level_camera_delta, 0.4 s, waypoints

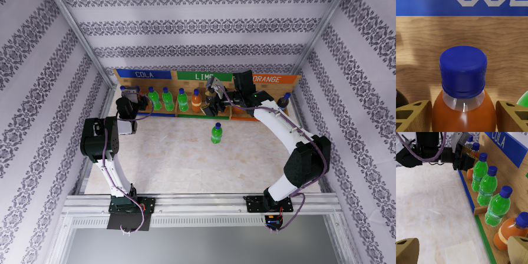R 22 578 479, -86 43 28, 29 -3 96, 75. L -329 720 643, 7 17 98, 100 0 -7, 54. Camera 848, -1 87 49, 100 1 0

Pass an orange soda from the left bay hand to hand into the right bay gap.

R484516504495495501501 L499432455510500501459
